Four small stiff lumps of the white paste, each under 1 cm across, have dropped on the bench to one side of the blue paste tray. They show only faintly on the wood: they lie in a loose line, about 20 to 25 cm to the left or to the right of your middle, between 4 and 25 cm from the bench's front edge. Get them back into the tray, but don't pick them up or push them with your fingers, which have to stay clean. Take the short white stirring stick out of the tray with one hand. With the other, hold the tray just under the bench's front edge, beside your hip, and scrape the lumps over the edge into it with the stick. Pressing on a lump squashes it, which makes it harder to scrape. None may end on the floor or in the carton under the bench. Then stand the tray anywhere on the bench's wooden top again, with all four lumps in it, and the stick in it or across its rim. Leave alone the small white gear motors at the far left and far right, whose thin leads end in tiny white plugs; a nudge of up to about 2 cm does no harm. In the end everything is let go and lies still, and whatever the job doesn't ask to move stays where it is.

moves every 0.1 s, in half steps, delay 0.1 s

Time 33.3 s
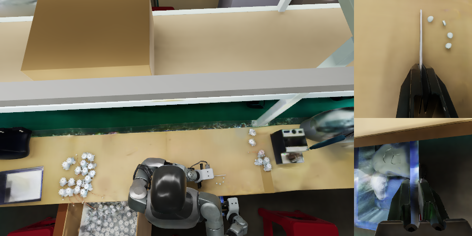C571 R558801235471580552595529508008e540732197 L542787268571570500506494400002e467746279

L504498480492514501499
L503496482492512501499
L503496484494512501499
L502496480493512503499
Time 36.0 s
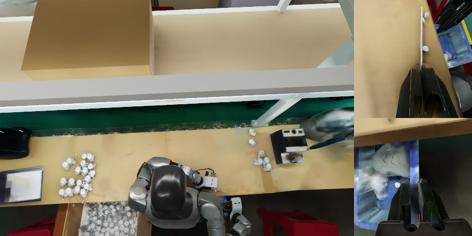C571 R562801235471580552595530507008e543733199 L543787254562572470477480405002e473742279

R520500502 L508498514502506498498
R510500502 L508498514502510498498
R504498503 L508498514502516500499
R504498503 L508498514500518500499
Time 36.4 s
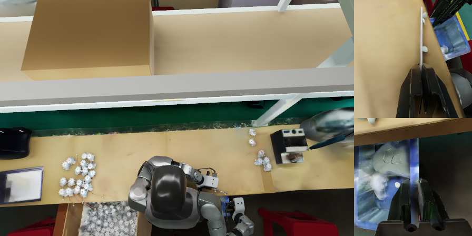C571 R565801235471580552595530507008e544734200 L543787253559573464470479407002e475741280

R504498503 L508498514500518500499
R504500503 L508498514500518498499
L506498509502516498499
L505498507502514498499
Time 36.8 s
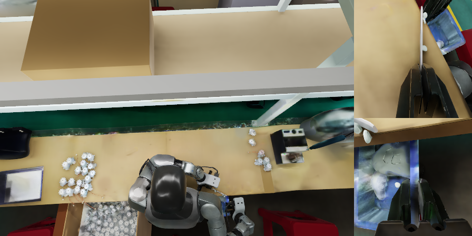C571 R565801235471580552595530507008e545734200 L543787253552573455457477413002e478737281

L504498503502506498499
L502498500
L502498498
L502498498
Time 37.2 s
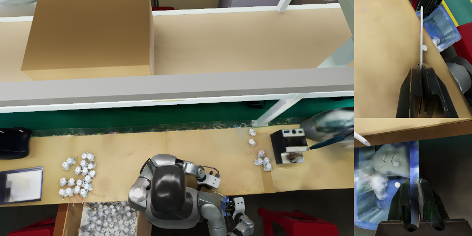C571 R565801235471580552595529507008e545734200 L542787252548574453452477415002e479736281

L504498503
L505498505
L507498507
L507498507
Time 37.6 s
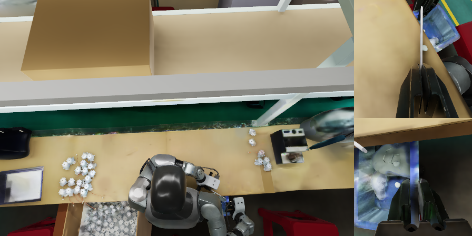C571 R565801236471580552595529508008e545734200 L542787252548574453452478415002e478736281

L507498507
L507498507
L507498507
L507498507
L507498507
L507498507
L507498507
L507498507
L507498507
R490500498 L507498507
R478500498 L507498507
R468500498 L507498507
R462500497 L507498507
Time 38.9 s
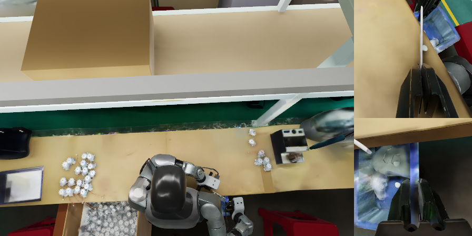C571 R564801236472580553596529507008e543733199 L542787252548574453452478415002e478736281

R464502495 L505498505
R466502496 L502498500502496498498
R478502496 L499496496
R487502495 L498496491
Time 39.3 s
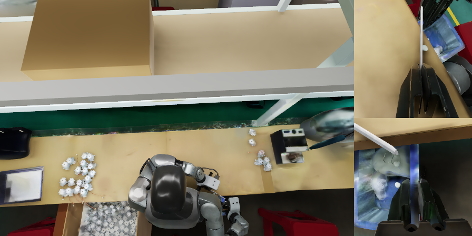C571 R559801236472580553596529507008e540732198 L541787251548574454452479415002e478737281

R493502495 L498498489
R493502493 L499498492500496500499
R493502493 L498496489
R493502495 L496496487
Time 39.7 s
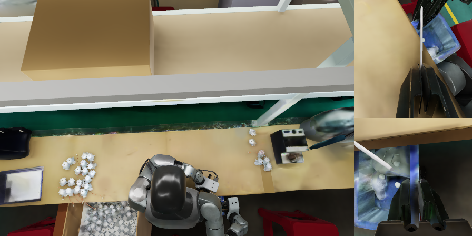C571 R558801236472580553596529508008e540732198 L540787249548575454452478415002e478737281

R494502497 L496498487
R496500497 L501498496
L504498503
L505498505
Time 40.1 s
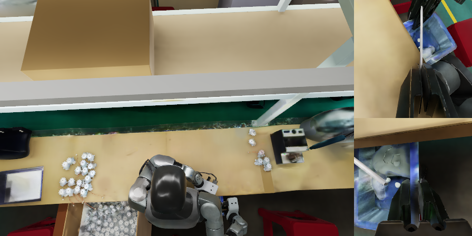C571 R557801235471580552595529508008e539732197 L538787246547575453451478416002e477738281

L507498507
L507496507
L507498507
L507498507
L507498507
L507496507
L509496508
L509498508
L508498510503494496498
L509498508503494496498
L509496508503496496498
L509498508
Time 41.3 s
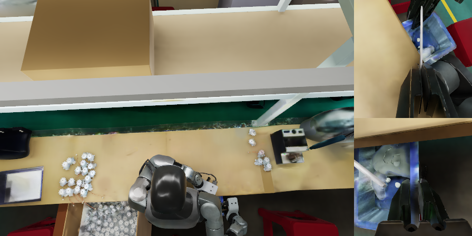C571 R557801235471580552595529508008e539732197 L538787245547575453451478416002e477738281

L509498508
R502500476 L500480520500494498498
R503500452 L494464533500494498498
R505500430 L492450553503484494498
R506500422 L504438568506474487498
